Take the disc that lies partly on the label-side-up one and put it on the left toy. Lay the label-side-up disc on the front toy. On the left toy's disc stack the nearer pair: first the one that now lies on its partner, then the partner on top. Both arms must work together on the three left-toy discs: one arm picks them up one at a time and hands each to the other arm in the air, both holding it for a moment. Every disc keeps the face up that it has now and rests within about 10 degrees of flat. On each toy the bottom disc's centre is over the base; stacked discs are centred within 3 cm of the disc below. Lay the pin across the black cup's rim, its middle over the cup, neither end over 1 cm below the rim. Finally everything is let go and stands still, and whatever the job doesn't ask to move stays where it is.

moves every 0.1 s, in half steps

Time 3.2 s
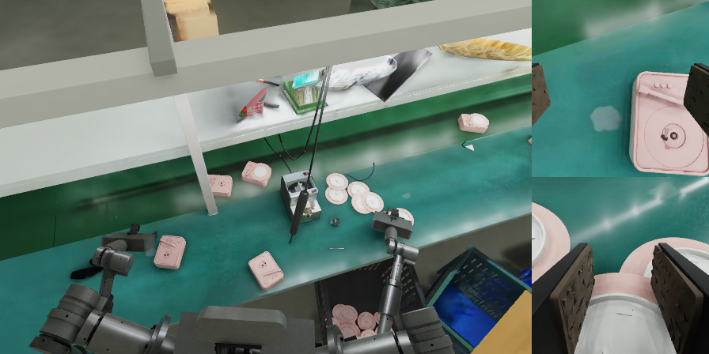C555 R641810423535553577593491464031e593779276 L385779378504580559600498496078e373775263

R481504479500502504500
R479506479498502506500
R479506479
R483506481498500504500
R483506481498500506500
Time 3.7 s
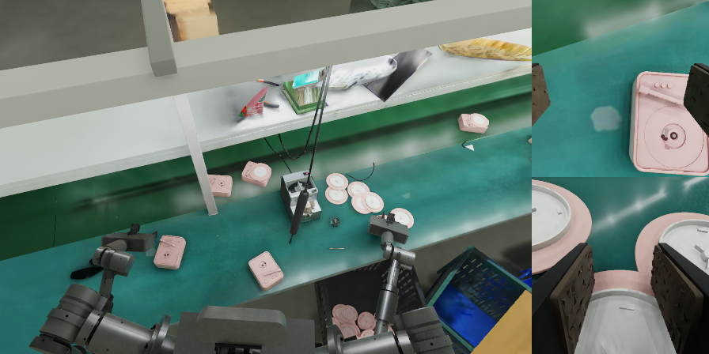C555 R636811418533555577593495463031e589779271 L385779378504580559600498496078e373775263

R481506479
R479506479498500504500
R479506479
R479506479498500504500
R481506481
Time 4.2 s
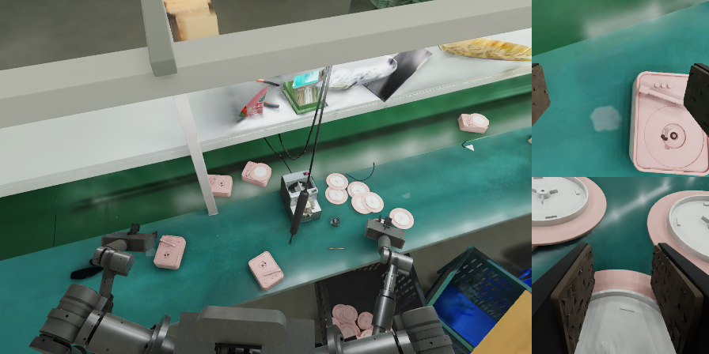C555 R630812414532556577593499463031e586779266 L385779378504580559600498496078e373775263

R483506479498500502500
R481506477
R481506477
R481506477498498502500
R479506477
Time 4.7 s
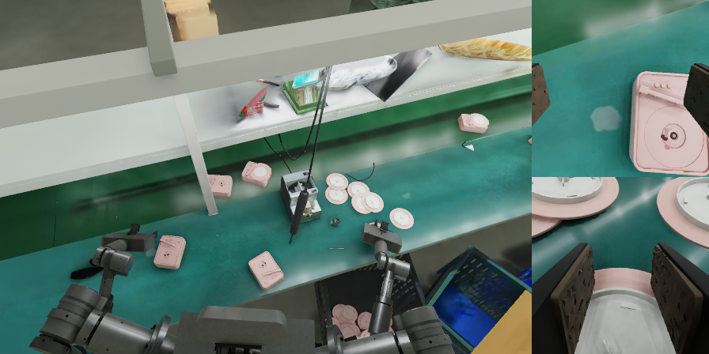C555 R625812408530556577593500463031e582778261 L385779378504580559600498496078e373775263

R483506477
R487504475
R489504472
R489506472e507494472
R489506470e511494469
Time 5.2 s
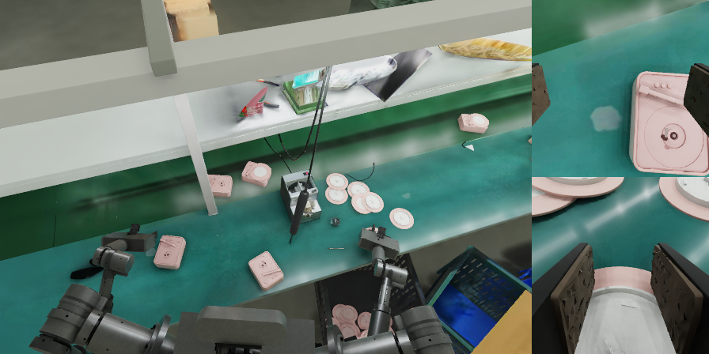C555 R622812402530556577593501463031e580776254 L385779378504580559600498496078e373775263

R491506470
R491504472
R491506470
R491506470
R491506470e509492472
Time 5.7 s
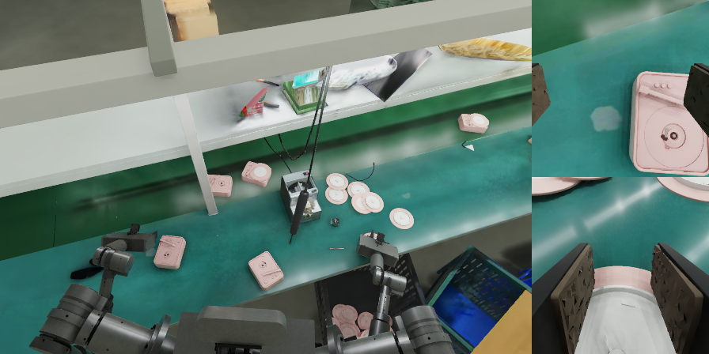C555 R619811395530556577593501463031e579774247 L385779378504580559600498496078e373775263

R491504470e513492469
R493504470
R491506472
R489506470
R491506470
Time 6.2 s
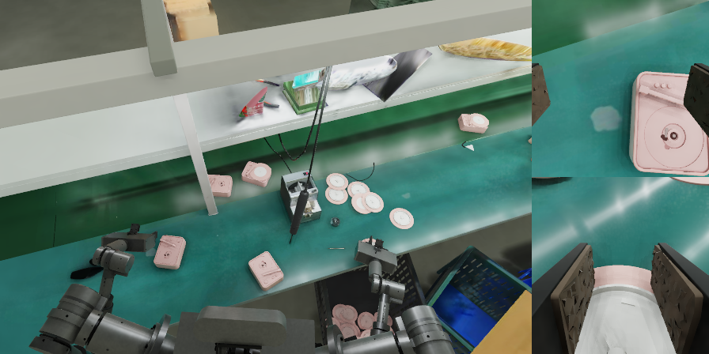C555 R616811388530556577593501463031e579771239 L385779378504580559600498496078e373775263

R491508470e511488471
R491508468e515488469
R493506470
R491506472
R495506482
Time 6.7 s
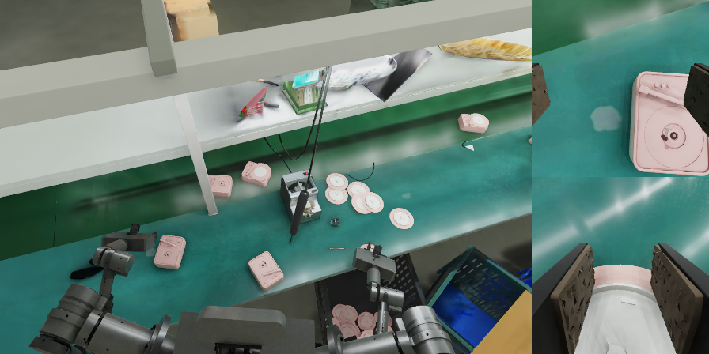C555 R614811382530556577593501463031e579768233 L385779378504580559600498496078e373775263

R500506492
R500504496e512500497
R500494496e516502497
R500482496
R500476498
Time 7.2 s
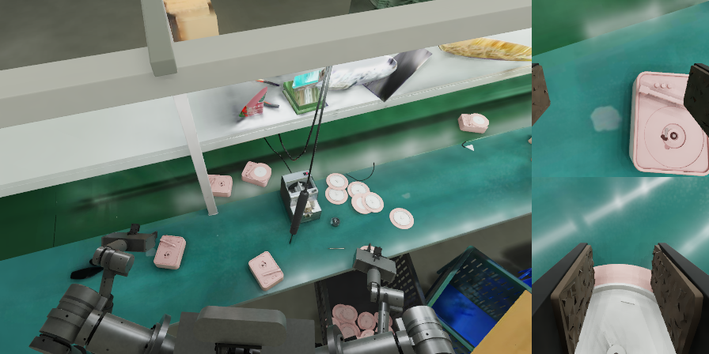C555 R613811381530558576593500463031e581768232 L385779378504580559600498496078e373775263

R500474500
R500472500
R500470500e518502501
R500472500e520504501
R502474500
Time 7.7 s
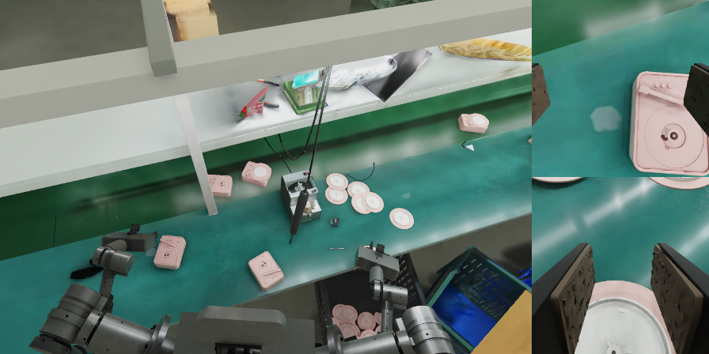C555 R614804380530558576593500463031e583768232 L385779378504580559600498496078e373775263

R500486500
R500496500
hold
hold
R508502498496500500500e504502504
R530512491490498498500e522506509
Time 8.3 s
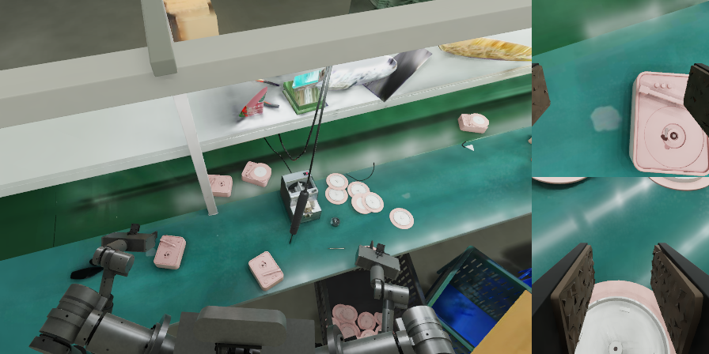C555 R615803380529560574593499464031e585768233 L385779378504580559600498496078e373775263

R555520483482496497500e547510514
R575520479474492495500e567512523
R585510476472488495500e581510530
R587494474470482497500e594506536
R583476476472478499500e598502542
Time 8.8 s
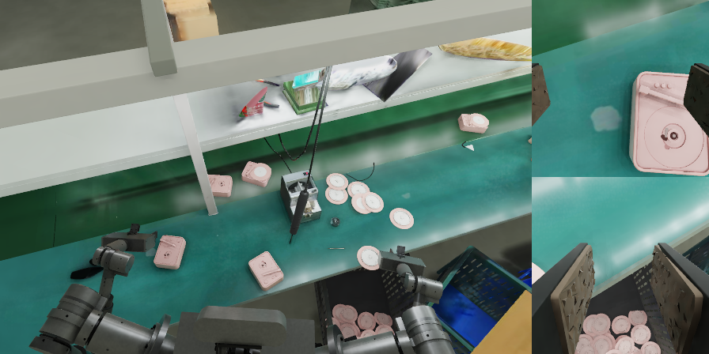C555 R633806374525575561596488475031e602770239 L385779378504580559600498496078e373775263

R567456483476474501500e598496546
R553442484478470501500e592490548
R537434486484468501500e584486544
R526434489488470501500e570484537
R516446489492476500500e553486530
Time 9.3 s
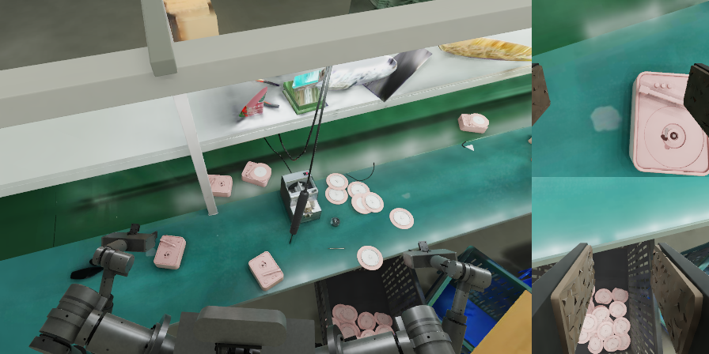C555 R646791369508586550599487507031e625768250 L385779378504580559600498496078e373775263

R508466494496486500500e531490517
R504486498e512496507
hold
hold
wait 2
R502502506500498500500e500500504
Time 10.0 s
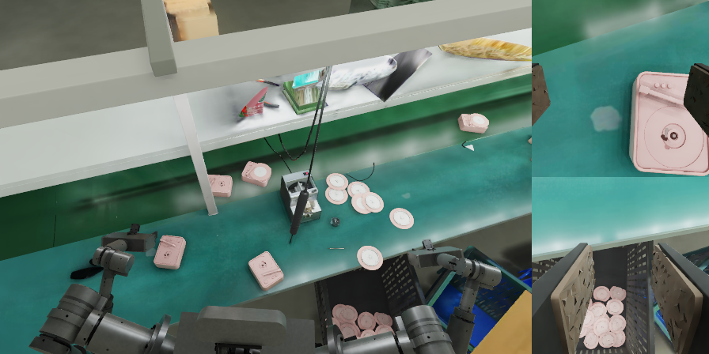C555 R647788368506587550599487511031e629767254 L385779378504580559600498496078e373775263

R505510522500494502500e505502518
R510520542500490506500e510504536
R513528561500486506500e512506553
R512534580500482508500e515506569
R510536590502480510500e516502581
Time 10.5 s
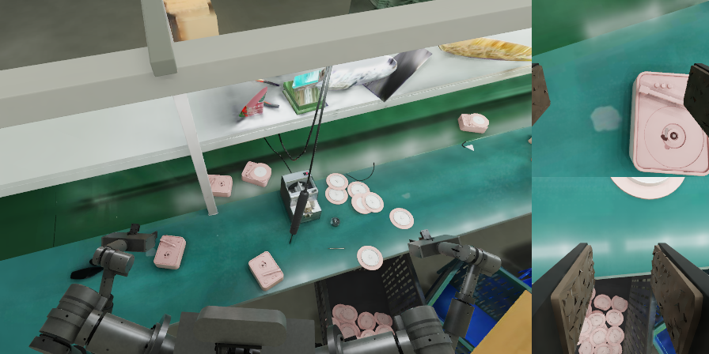C555 R650795383494587550597493524031e632768266 L385779378504580559600498496078e373775263

R509532600504480508500e516498587
R507530602504478508500e516494593
R503528602504478510500e514488597
R497522600504480510500e512484594
R494516590504482508500e510480586
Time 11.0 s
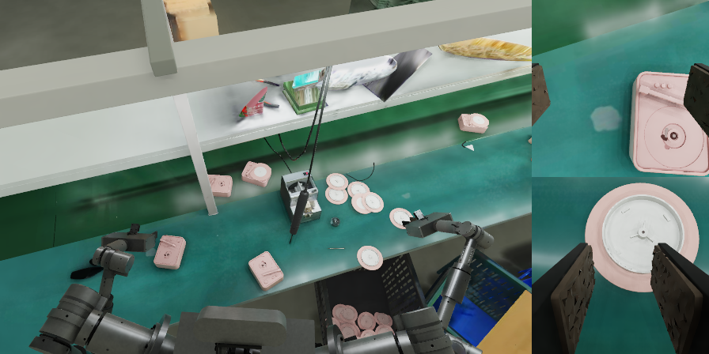C555 R651803407479584550591498541031e635766288 L385779378504580559600498496078e373775263

R494510578504484506500e505480576
R493506566504486506500e503480562
R492502548504490504500e502484544
R495500528502496502500e501492524
R499500512e500496510
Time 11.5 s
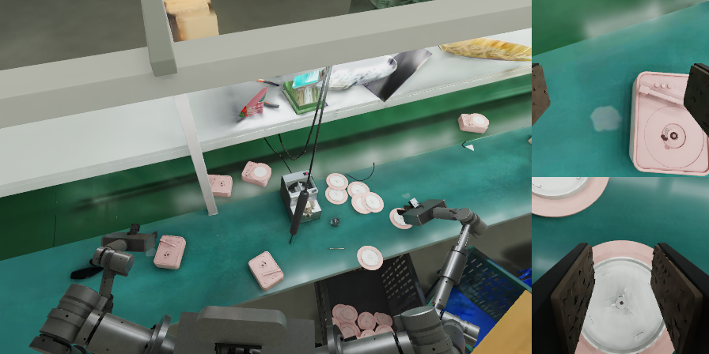C555 R649805422470581550586500551031e636762302 L384779378504580559600498496078e373775263

hold
hold
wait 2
R494506508514498507500
R489514517527498517500
R492514506515500511500
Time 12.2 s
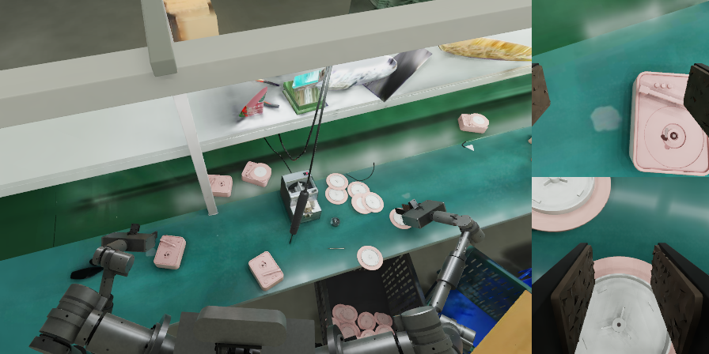C555 R648807424465574557585500552031e634764300 L384779378504580559600498496078e373775263

R490512508517502511500
R487512519527500517500
R490512508517500511500
R496516504506500506500
R496522506508500506500
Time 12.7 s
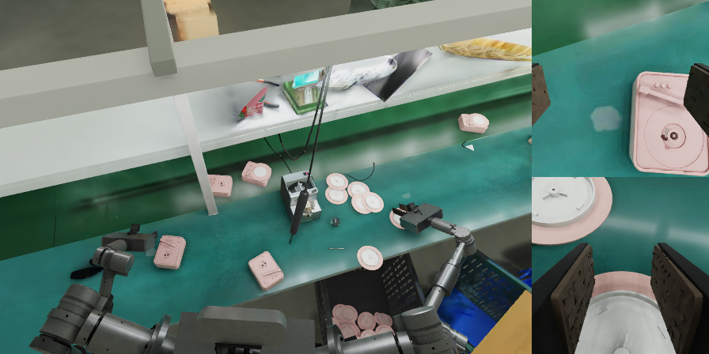C555 R646809427459562567585500553031e629767299 L384779378504580559600498496078e373775263

R496524506508500506500
R496526504508500506500
R496514502504500504500
R506506492
R515504479
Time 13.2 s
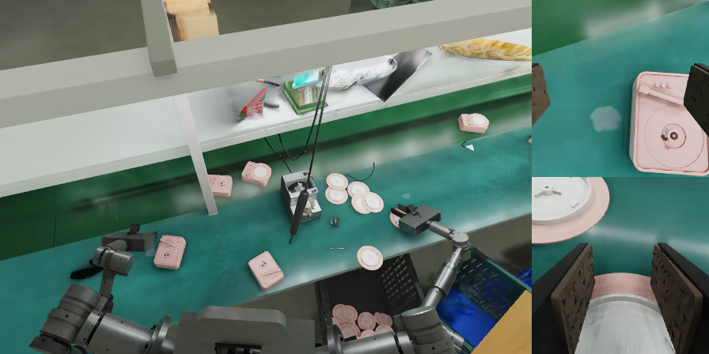C555 R646812428456555571585500552031e628768299 L384779378504580559600498496078e373775263

R517504475
R517504475
R517504475
R515506477
R517506477
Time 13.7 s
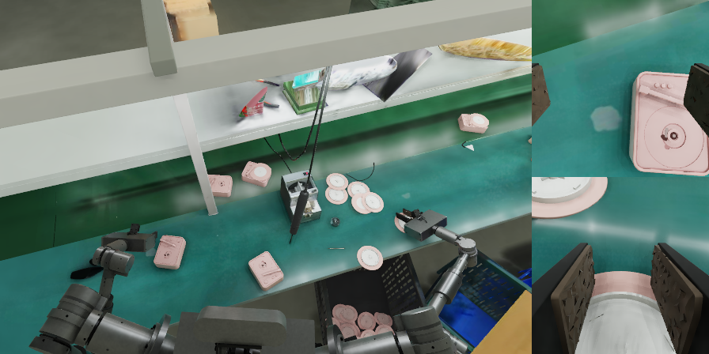C555 R651812422456555571585501552031e629768295 L384779378504580559600498496078e373775263

R517504475
R517504475
R517504475
R517504475
R515506477
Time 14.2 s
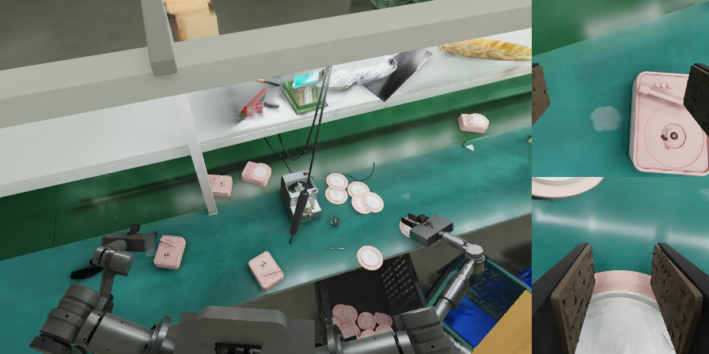C555 R655812416456555571585501552031e631768291 L384779378504580559600498496078e373775263

R515504477498500498500
R517504475
R519506473
R517504475
R517506475
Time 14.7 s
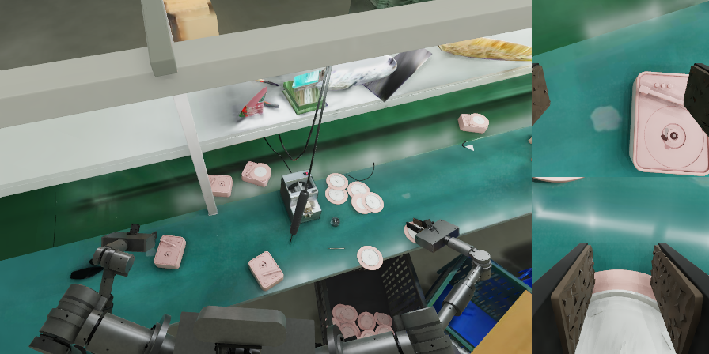C555 R659812411457556571586500552031e632767288 L384779378504580559600498496078e373775263

R515506477
R515506477
R517504475
R519504475
R519506473
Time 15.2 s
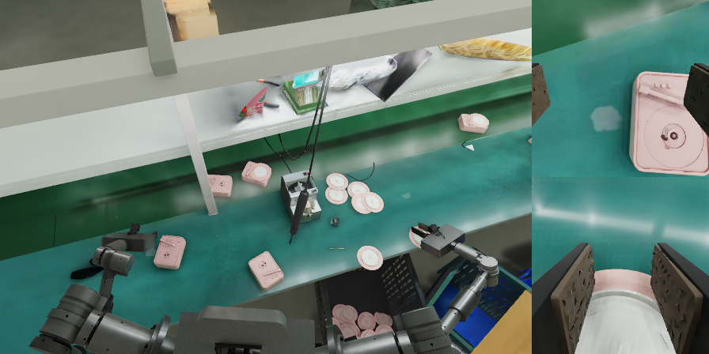C555 R663812406457556571586500552031e634767285 L384779378504580559600498496078e373775263

R517506475
R515506477
R507506486
R502504494
R500492498
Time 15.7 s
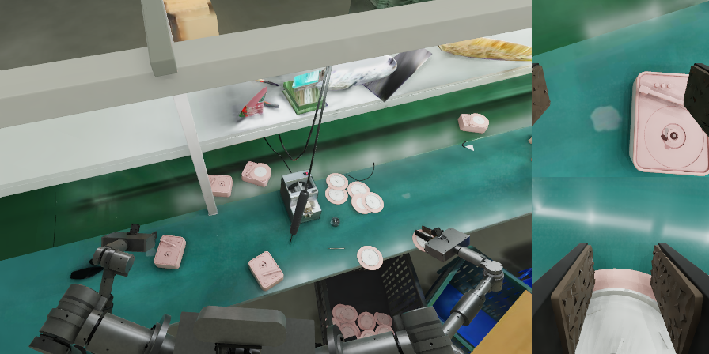C555 R666812402457556571586500552031e635767283 L384779378504580559600498496078e373775263

R500482498
R500476498
R500474498
R500474500
R500472500
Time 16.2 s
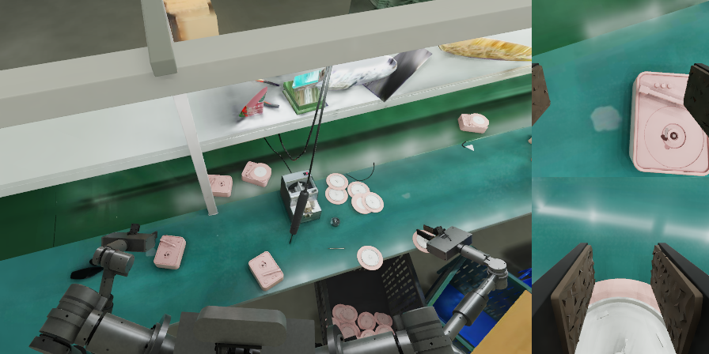C555 R665806401457557570585501552031e636766281 L384779378504580559600498496078e373775263

R500472500
R502474500
R500486500
R500498500
hold
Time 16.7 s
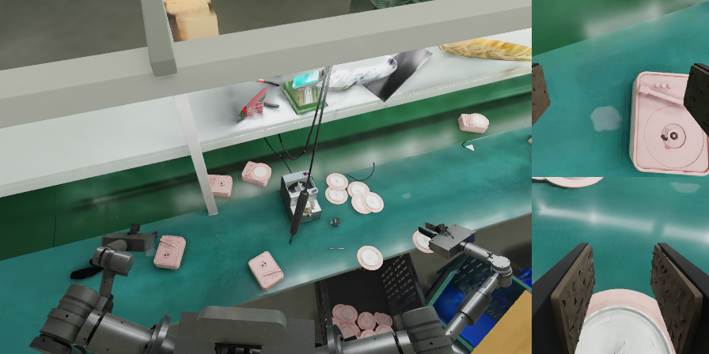C555 R666802401457557570585500552031e636766282 L384779378504580559600498496078e373775263

hold
R494500504e500500500
R483502517496500500500e500500508
R465506534490500500500e503498520
R450506550486500501500e503496528
R439506561484502501500e506494536
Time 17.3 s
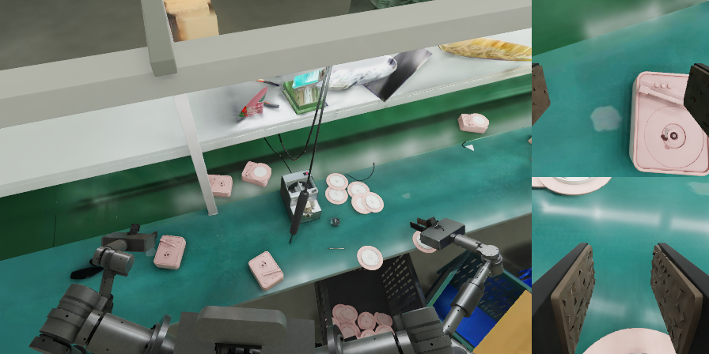C555 R657804409457563565586506551031e637765286 L384779378504580559600498496078e373775263

R429506567482502499500e506492542
R423506570482504497500e506490546
R421504574482506495500e508486550
R425502571484508493500e508484552
R429498569487508489500e508482552
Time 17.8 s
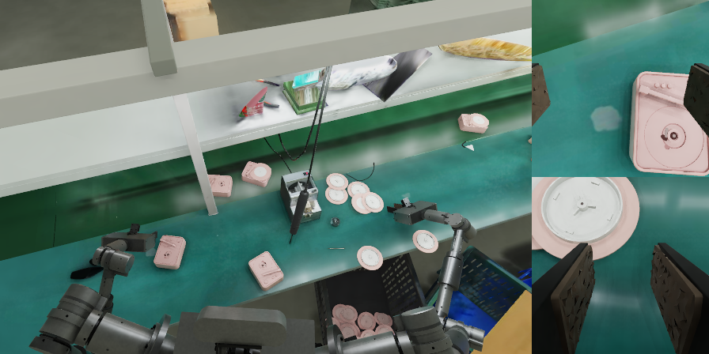C555 R637805427464574556589511544031e639762298 L384779378504580559600498496078e373775263

R435498563489510488500e508480548
R441496559491512488500e508478548
R450492552495510488500e508478544
R458490548497510488500e508480540
R470492539500510490500e508480534
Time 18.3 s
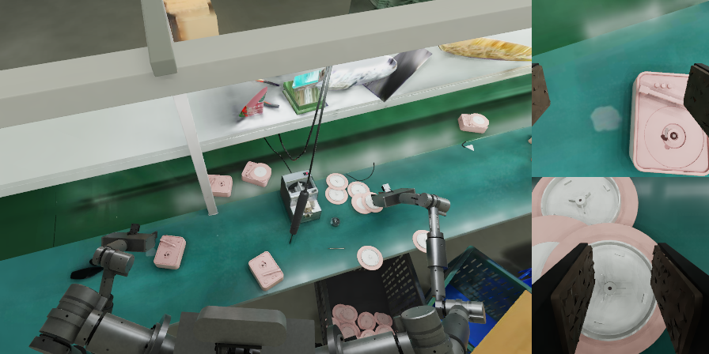C555 R623804441477581554594504533031e641757309 L384779378504580559600498496078e373775263

R477492531502508492500e505484524
R483494523502506494500e503488520
R489496515e503492512
R496498504e500496506
hold
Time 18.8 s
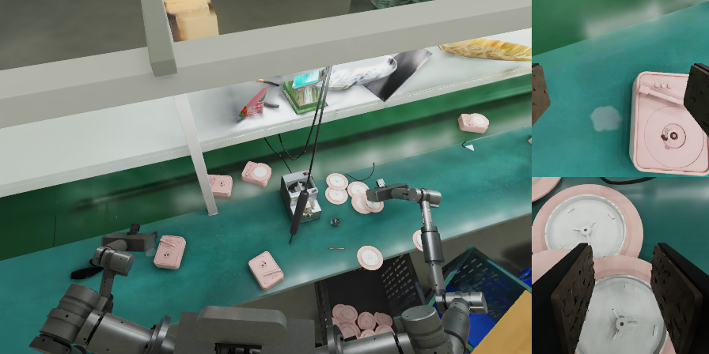C555 R620803445482581556596501529031e641755312 L384779378504580559600498496078e373775263

hold
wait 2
R500508504512502505500
R498514508527504513500
R500520504529504517500
R500518504529504517500
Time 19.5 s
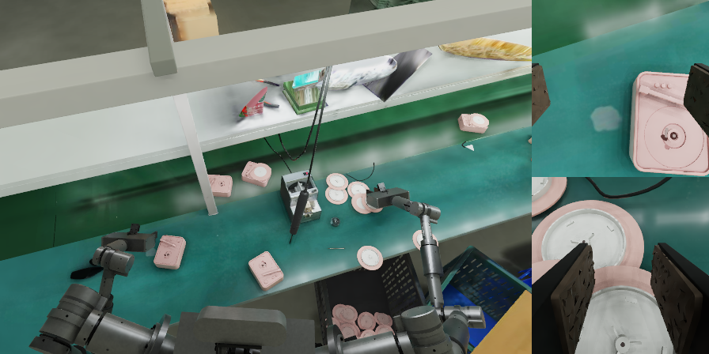C555 R620805447477568570596504528031e639760303 L384779378504580559600498496078e373775263

R500520502529504519500
R498518504529504519500
R500526502519504513500
R498530500510504508500
R498528502508502508500
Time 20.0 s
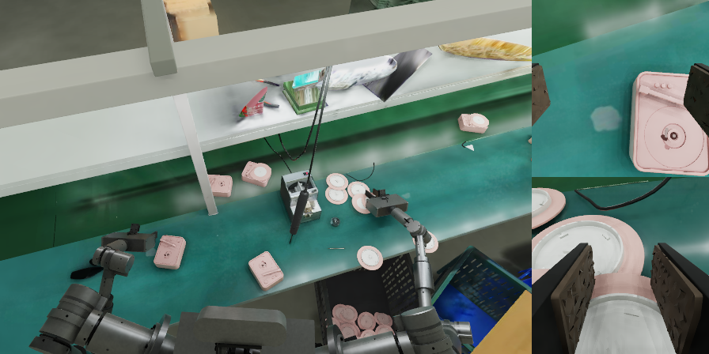C555 R620810449472549583596509527031e632767295 L384779378504580559600498496078e373775263

R498526502506500506500
R508516490502500500500
R515508479498500496500
R519506475496500494500
R517506475496500492500
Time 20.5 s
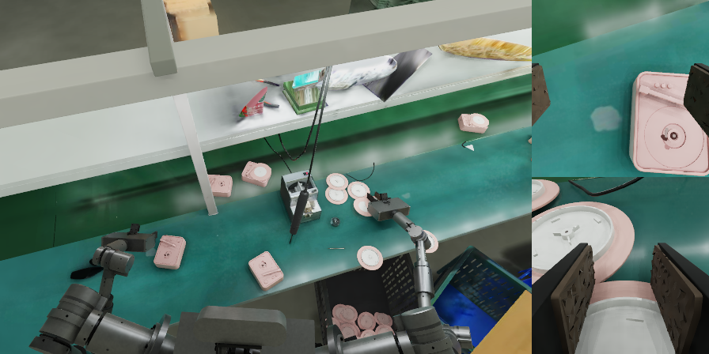C555 R623812446473549583596508526031e632768292 L384779378504580559600498496078e373775263

R519504477496500492500
R517502481496498494500
R517504479496498494500
R519502477496500494500
R519502477496500494500
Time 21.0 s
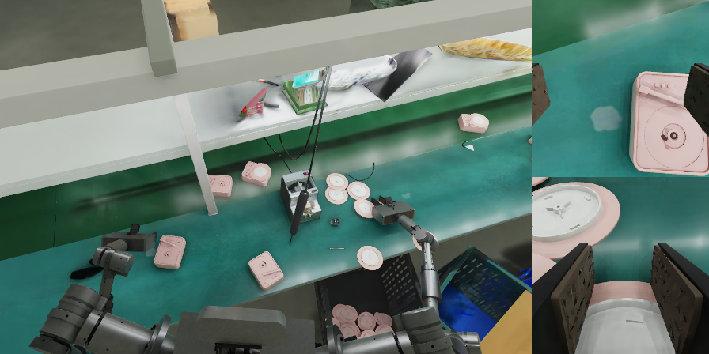C555 R627812441475552581596504527031e636767288 L384779378504580559600498496078e373775263

R519502477496500494500
R519504475496500494500
R519504479496500494500
R515504477
R513502473
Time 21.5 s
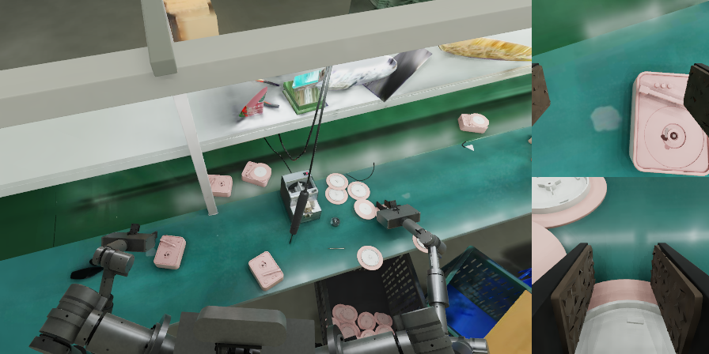C555 R632812434478556580596501527031e639765283 L384779378504580559600498496078e373775263

R513504471498500498500
R511504471
R511502473
R511502475498500498500
R507504474
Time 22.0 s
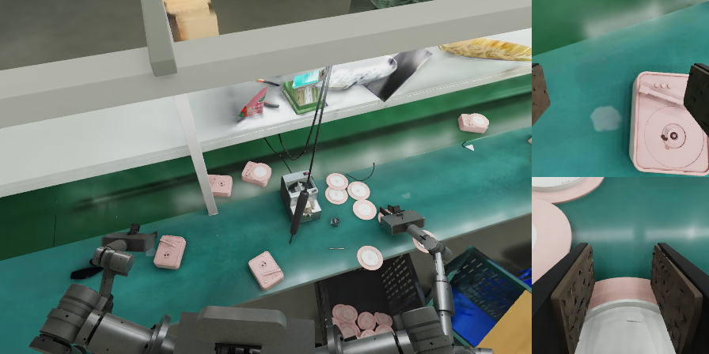C555 R634812428478557579596499527031e641764276 L384779378504580559600498496078e373775263

R505504472
R505504470
R503504470
R503504470
R503504470
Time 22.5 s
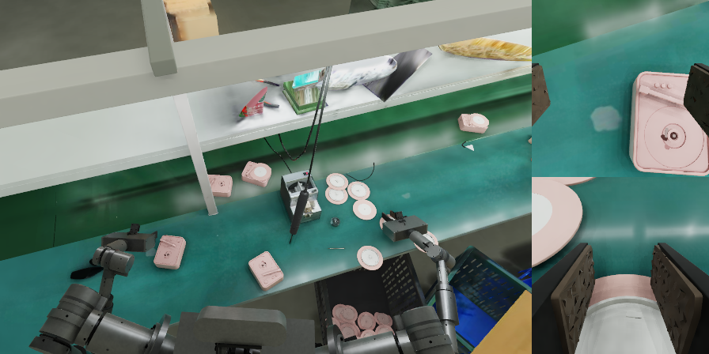C555 R635812421478557579596499527031e642763269 L384779378504580559600498496078e373775263

R501504482
R501504480
R503504472
R503504470
R503504470
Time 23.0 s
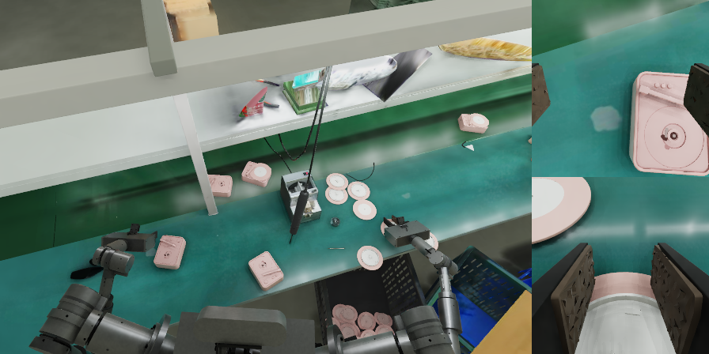C555 R636812415478557579596499527031e642762263 L384779378504580559600498496078e373775263

R503504470
R503504470
R503504480
R503504480
R503504474
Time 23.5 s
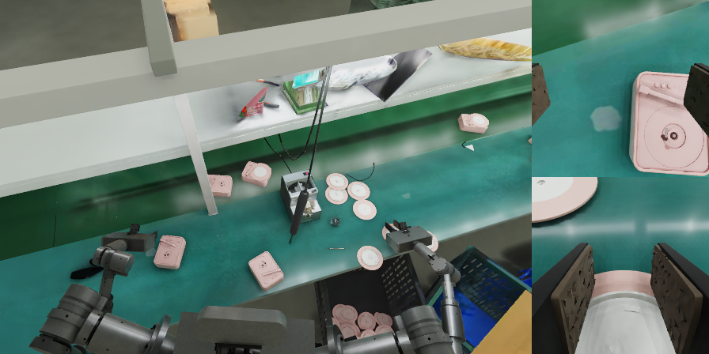C555 R636812409478557579596499527031e642761257 L384779378504580559600498496078e373775263

R503504470
R503504470
R503506468
R503504468
R501504480
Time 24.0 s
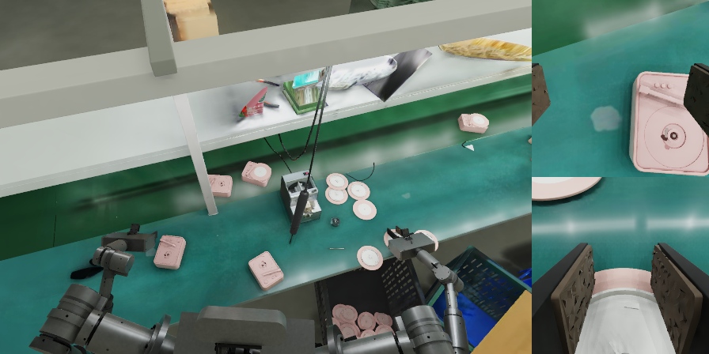C555 R637812402478557580596499527031e641760250 L384779378504580559600498496078e373775263

R501506482
R503504474
R503506468
R503506468
R503504470
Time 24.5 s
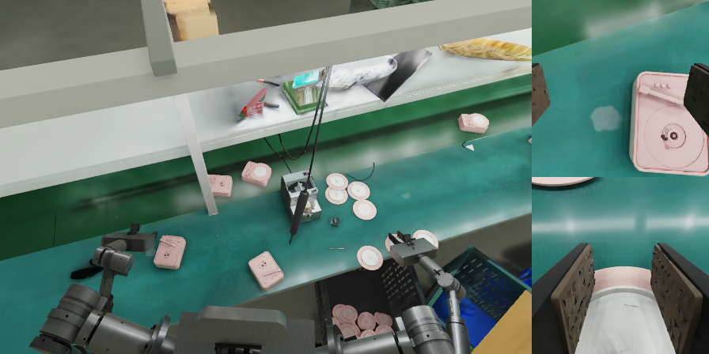C555 R637812395478557580596499527031e640758245 L384779378504580559600498496078e373775263

R503506468
R501506480
R502506492
R500504496
R500492496
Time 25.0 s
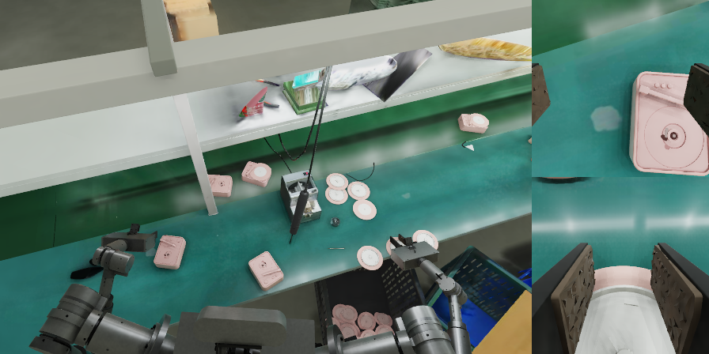C555 R638811392478557579596500526031e639757242 L384779378504580559600498496078e373775263

R500482496
R500478498
R502482500
R504484492
R505482482
